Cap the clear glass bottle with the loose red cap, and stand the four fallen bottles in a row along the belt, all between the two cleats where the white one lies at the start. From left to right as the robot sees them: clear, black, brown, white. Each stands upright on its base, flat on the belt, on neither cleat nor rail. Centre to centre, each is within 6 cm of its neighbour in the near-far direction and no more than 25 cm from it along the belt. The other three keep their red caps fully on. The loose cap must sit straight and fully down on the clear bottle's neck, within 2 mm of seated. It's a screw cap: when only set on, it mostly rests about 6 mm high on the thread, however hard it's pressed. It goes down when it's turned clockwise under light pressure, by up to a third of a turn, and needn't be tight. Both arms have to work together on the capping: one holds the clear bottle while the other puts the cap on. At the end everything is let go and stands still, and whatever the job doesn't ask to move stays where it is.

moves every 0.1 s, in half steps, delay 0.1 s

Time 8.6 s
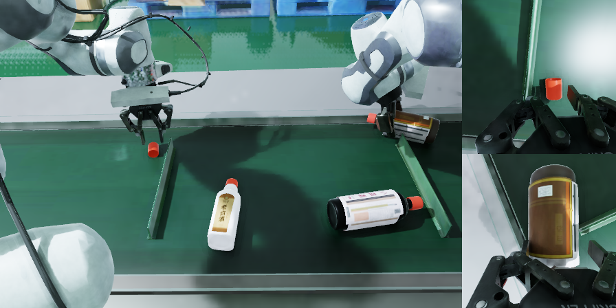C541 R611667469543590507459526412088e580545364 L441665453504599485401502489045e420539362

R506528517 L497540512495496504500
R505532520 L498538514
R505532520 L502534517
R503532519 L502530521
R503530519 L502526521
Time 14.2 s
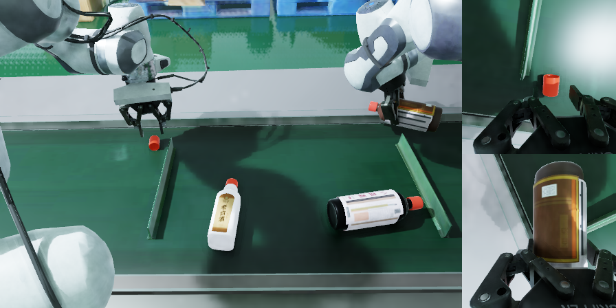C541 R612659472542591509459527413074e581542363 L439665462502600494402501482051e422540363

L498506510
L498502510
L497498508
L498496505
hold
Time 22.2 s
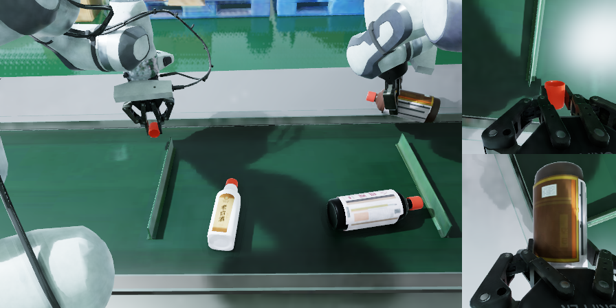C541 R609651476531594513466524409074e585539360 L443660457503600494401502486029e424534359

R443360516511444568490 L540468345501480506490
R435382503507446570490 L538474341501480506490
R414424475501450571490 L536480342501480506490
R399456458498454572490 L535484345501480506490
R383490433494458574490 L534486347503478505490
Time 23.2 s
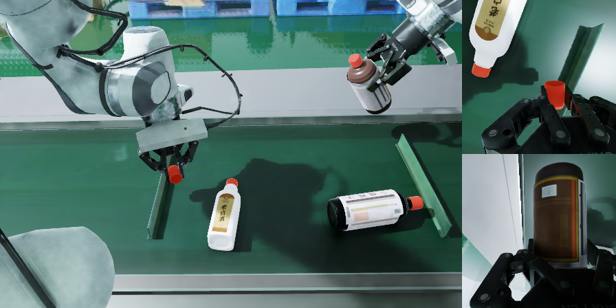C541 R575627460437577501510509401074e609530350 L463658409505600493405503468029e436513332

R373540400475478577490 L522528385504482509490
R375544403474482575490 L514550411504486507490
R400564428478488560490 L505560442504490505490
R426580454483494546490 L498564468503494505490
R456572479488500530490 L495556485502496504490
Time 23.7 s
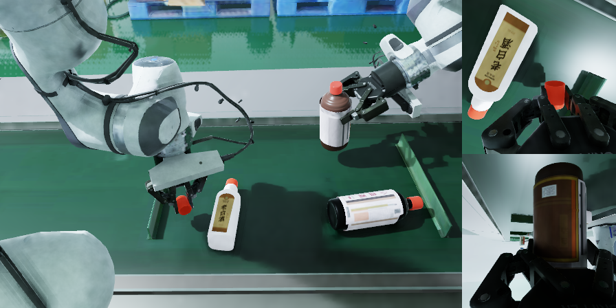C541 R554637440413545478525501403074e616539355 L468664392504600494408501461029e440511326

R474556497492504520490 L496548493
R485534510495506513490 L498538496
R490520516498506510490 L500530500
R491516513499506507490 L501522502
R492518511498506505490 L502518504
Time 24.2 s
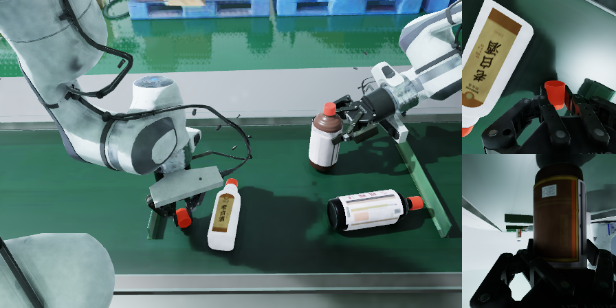C541 R551647437410537476527501404074e620548360 L468672390504600494408501460029e438514334

R491522509495506504490 L502514504
R491524509495506504490 L500514504
R491526509497506504490 L500512504
R491528509497506504490 L500510504
R491528509497506504490 L499508503
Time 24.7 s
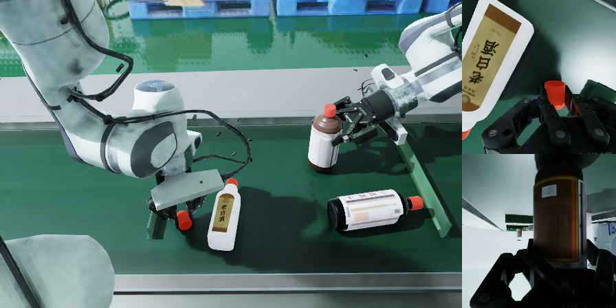C541 R550648437410536476526501404074e620549360 L468674390504600494408501460029e438515336

R492526506497506504490 L501506502
R493524508497506504490 L501504502
R493522508496504502490 L501504502
R491518509496504502490 L501504502
R491518509 L501504502
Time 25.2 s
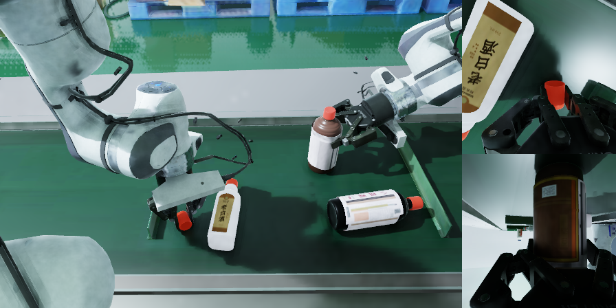C541 R551650437410536476526501403074e620550361 L468674390503600495409500459029e438515336

R490518507 L501504502
R490518507 L501504502
R489518505 L501504502
R489518505 L501504502
R489518505 L501504502
R491518504 L501504502
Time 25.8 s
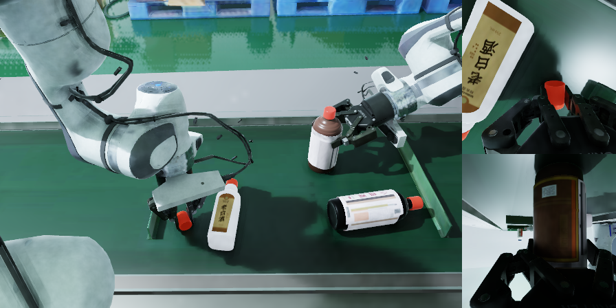C541 R551650437409535476526501403074e620551361 L468674390503600495409500459029e438515336

R491518504 L501504502
R491518504 L501504502
R491518504 L501504502
R495514504500502500490 L501504502501500502526
R502510504502500499490 L501504502501500502526
R502510504502500499514 L501480502501500502527
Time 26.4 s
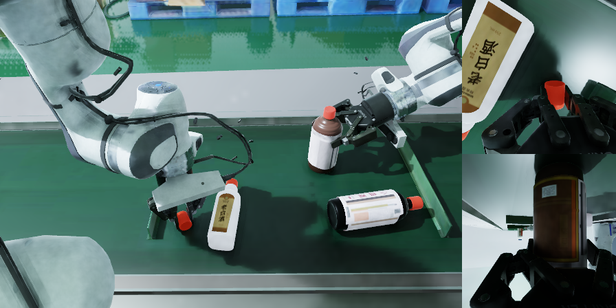C541 R551650438409535476526500403074e621551361 L468674390503600495409500459033e438515336

R502510504502500499514 L501454502500500500519
R521498507502500499514 L479406502500498500509
R542486513502500499510 L452362497498496501500
R577452520503502488500 L383372497497492504507
R604418527504504476500 L330398494495490504500
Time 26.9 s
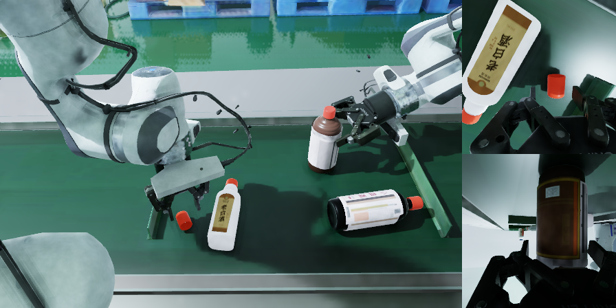C541 R553649440409535477525501403088e620550361 L467666393506600494410502457059e438512329

R580402519505508451500 L296440488495486503507
R546394504506512430500 L288474481490482498500
R499400489504514413500 L295492482490482494506
R467414474506514403500 L304498487489482492500
R451426464504514400495 L310496495489484492506
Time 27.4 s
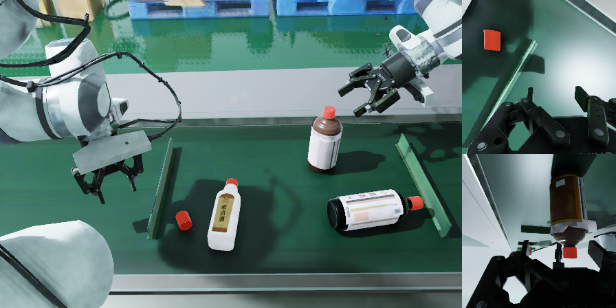C541 R562634449421560485518500402088e614538354 L429655394505600492415500447067e436508317

R457436463505516402495 L312496503488484493500
R465442466503520405493 L310498508488486493507
R472446469503522410500 L308500512487486491500
R449466460500532418495 L306502513487486491506
R423484451501542424500 L304504513488486490500
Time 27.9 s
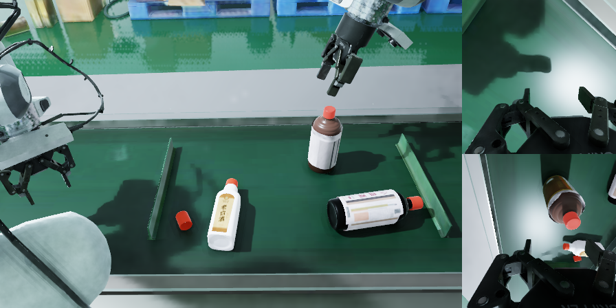C541 R549621446468594490508492401081e592520342 L393653394509599489423500436075e424510321

R392512435500552440493 L305504515488486490506
R375532421500560453500 L305504515488488490500
R373546413499564462493 L303502516488488488506
R376554414499566467500 L303500516488488488500
R374560419498566470494 L308500518490488489505
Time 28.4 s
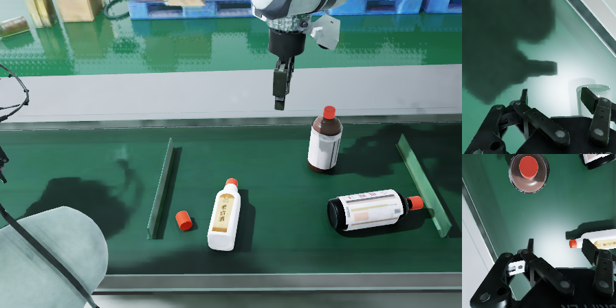C541 R522624433499600492472492404073e577519339 L355653396515598486432500427083e408519331

R370564421495566471500 L316502519492488488500
R366564425491566473493 L342502519492490488500
R360562433489566472500 L366502521495492489500
R357560439489566472493 L403500521497494488500
R354560442487566473500 L432498520499498489500
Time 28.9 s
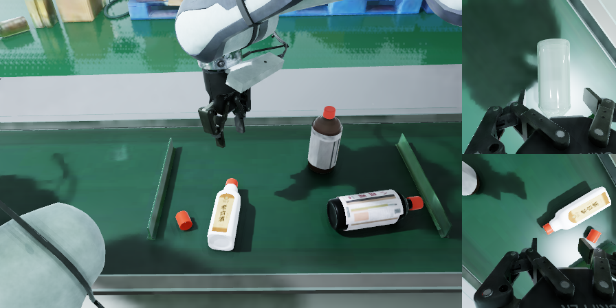C541 R493635414510598485434495425064e563526343 L323653397519597482439498421086e392532339

R357562445486564476493 L466496517500500491500
R362564445486562480500 L486492513503502492500
R398572454487548486500 L500490509503502492500
R431578463488536490500 L505488506503502492500
R472566478492524493500 L507488505503502492500
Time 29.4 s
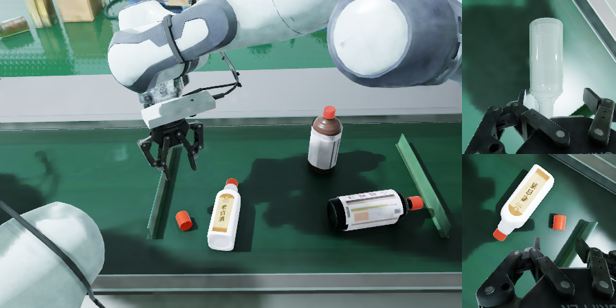C541 R467647400515595473412500452057e547542349 L316654399520596481440497420086e387539342

R497550488496516495500 L508488503503502492500
R505524497497510499500 L507492505503502492500
R505504502500508500500 L504496505504500494500
R504494503500506500500
R504492503
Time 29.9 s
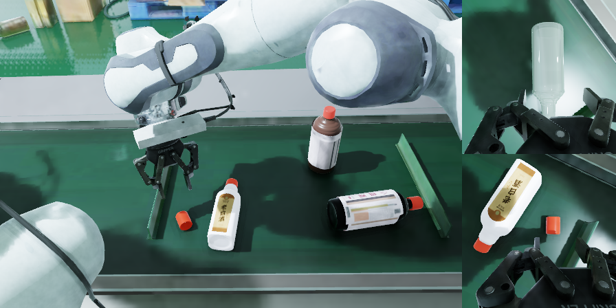C541 R464657398515594469410500457057e543549351 L317653399523596482439499420086e387539342

R504492503
R504492503
R505494502
R504494500
R504494498
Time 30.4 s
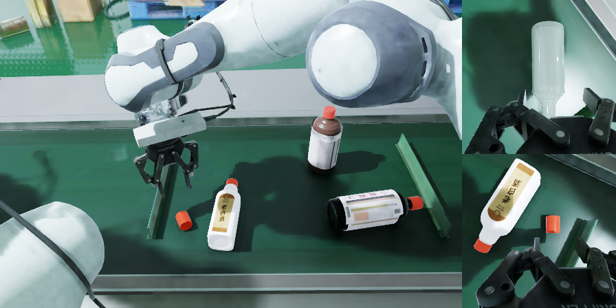C541 R464656398514594468409500459057e543549351 L317653399523596483440500420086e387540342

R504494498
R504494498
R504494498
R503496496
R505498496
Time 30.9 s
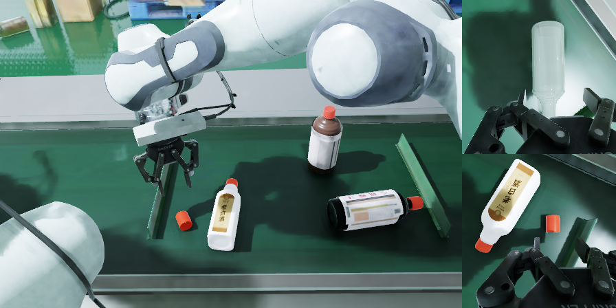C541 R464656399514594468408500460057e543549351 L317653399523596483440500420086e387540342

R505500496
R505502496
R505502496
R503502496
hold
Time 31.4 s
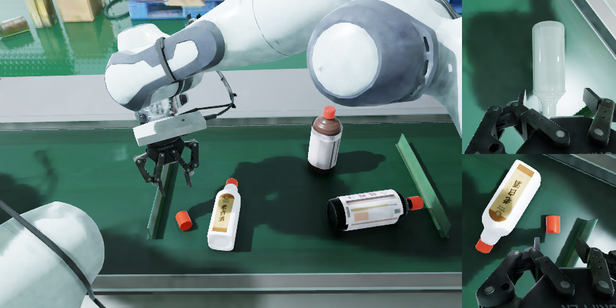C541 R465656398514594468408500460057e543548351 L317653399523596483440500420086e387540342

hold
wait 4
R500512496 L503506496
R503524492 L506514495
R504552480 L511530490500502500500
R503574474502502504500 L516544488
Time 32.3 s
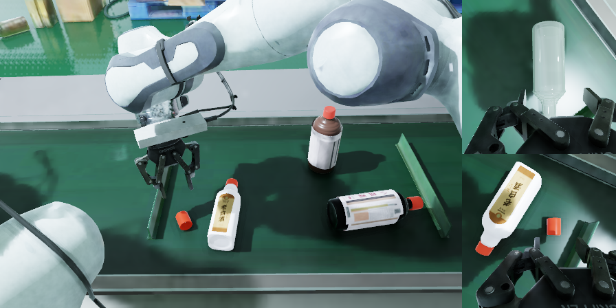C541 R465657397515594468409501459057e543548350 L317653399524596483440500420086e387540342

R504584471 L517560485
R505584473 L517572485
R504564480 L517574485
R497548488 L517572485
R491534495 L514562489
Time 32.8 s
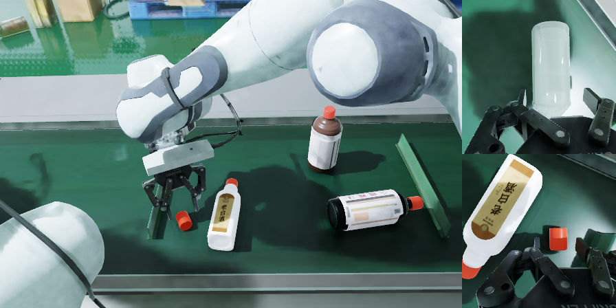C541 R468669392514594469408501460057e543548350 L320663397524595482440500420086e386541343

R488528499 L513554491
R487524500 L512544492
R487524500 L510538493
R485524501 L506530495
R486522503 L505526497
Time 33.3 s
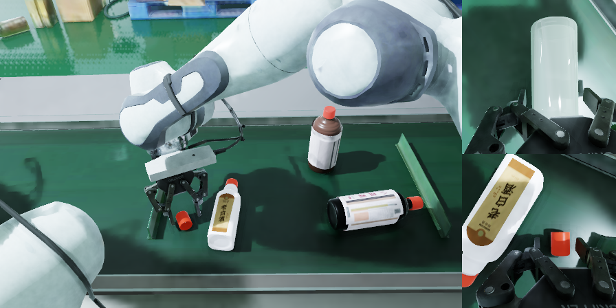C541 R469671391514594469408501460057e543548350 L323670395525595481440500420086e385543343

R486520503 L504520498
R484520503 L502516499
R484518503501500502460 L502512499502502504460
R484518503501500502460 L503512501502502504460
R487518504501500502460 L503512501502502504460
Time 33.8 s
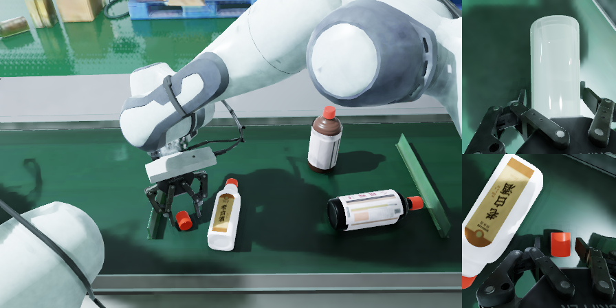C541 R468672391514594469408501460048e543548350 L323672394525595481440500420077e385543344

R487514506500500500460 L502512499502502504460
R490506507500500500472 L502510499502502504460
R490506507500500500472 L502510499502502504460
R490506507500500500472 L502510499502502504460
R490506507 L502510499
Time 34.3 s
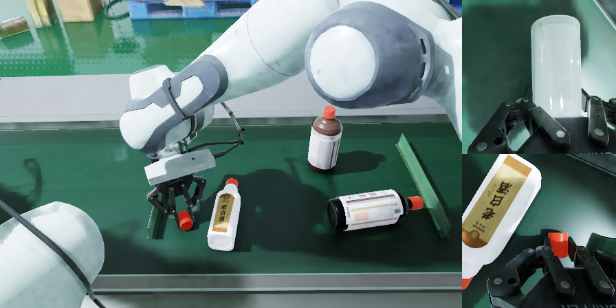C541 R468673390514594469408500460028e543549351 L323672395524595482440500420066e385543343

R490506507 L502510499
R490506507 L502510499
R492506506 L502510499
R494494505 L502496499
R495480504 L502482499
R497446504 L500446500
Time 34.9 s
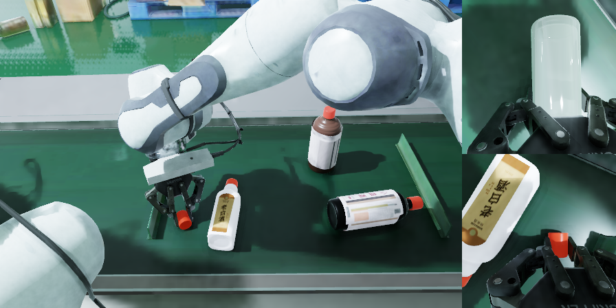C541 R467673391514594469408500460028e542549351 L323672395524595482440500420066e385542343

R500414500 L500412500
R505406497 L502400499
R509404491 L505396493
R513426489 L508422489
R515450486 L511450486
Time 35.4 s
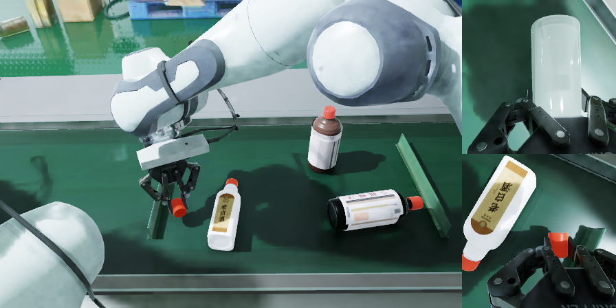C541 R465664393513595470408500461028e543547349 L322662397522596484439501420066e387539342

R517470485 L510472484
R516480483 L510482484
R516482483 L509484487
R516482483 L505482488
R515482486 L504480489
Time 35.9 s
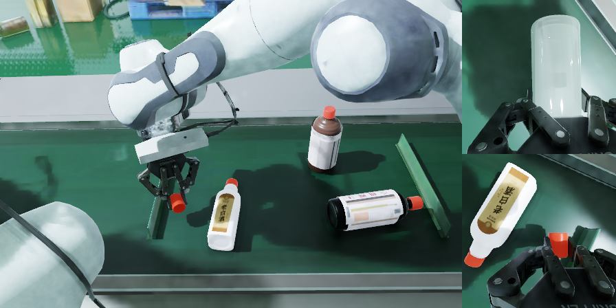C541 R465661393513594470408500460028e544545348 L322660396523596483439501420066e389537341

R513482489 L503482492
R510486493 L504486494
R507490496 L503494496
R506498499
R503502501 L499504498
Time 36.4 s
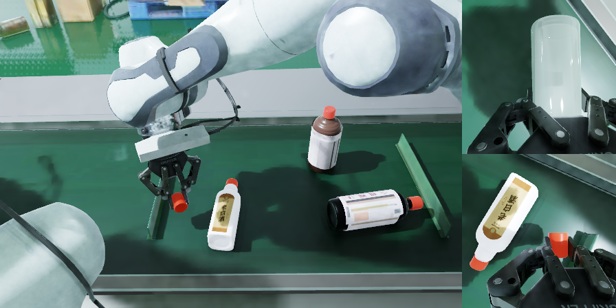C541 R467658391514594469408501460028e545543347 L323657395523596482439500421066e390535340

R499506503 L498506501
R497504504 L496504502
R495504503 L497502504
R493504504 L497502504
R493504504 L497502504
R495504503 L497502504
R495504504 L497502504
R495504504 L497502504
R495504504 L497502504
R495504504 L497502504
R496504502 L496502502
R496504502 L496502502
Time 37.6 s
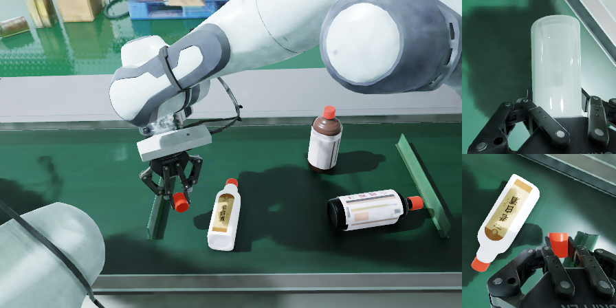C541 R467658391514594469408500460028e545542348 L323657394523596482439500421066e391534340

R496504502 L496502502
R502496504501494502490 L499480503
R506486504504488503490 L502456504501502502490
R512476505504482505490 L538424515509520509490
R519466506506478504490 L579396521515538517490
R530448507511470504490 L627392527523554524490
R542432508515462504490 L664398522529566528490
R553420508518456505490 L684410512534572528490
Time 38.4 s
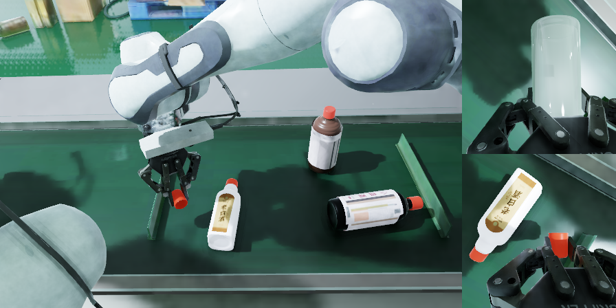C541 R467656392513595472413497451028e546541347 L330646403513598488426502433066e399526336

R560414504519454506490 L686420503536574527490
R564412504519452506490 L680426499538574524490
R568414502519450506490 L674428500539572521490
R570416502518450509490 L671428508545570514490
R568420502518450509490 L671428512546570511490
